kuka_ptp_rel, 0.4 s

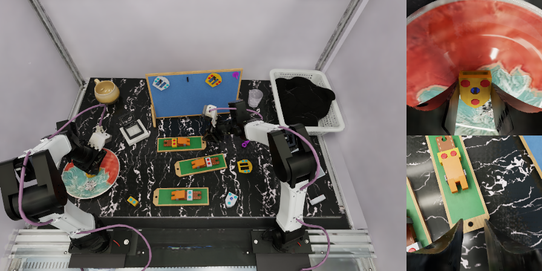R joints 19 116 69 1 -48 -38, 405 -49 59, 19 85 -48, 98 -22 1, 25. L joints 20 94 52 -38 12 49, 266 393 25, 24 -13 -96, -51 -86 -1, 38. Camera -124 -21 889, 54 -2 -84, 0 -100 2

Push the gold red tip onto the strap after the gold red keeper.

R: PTP_REL {A1 -4.47, A2 10.80, A3 11.44, A4 -15.82, A5 -19.83, A6 -19.46}
R: GRIP(24.3)
L: PTP_REL {A1 -3.38, A2 -0.13, A3 8.61, A4 -11.68, A5 0.12, A6 1.27}
L: GRIP(26.3)
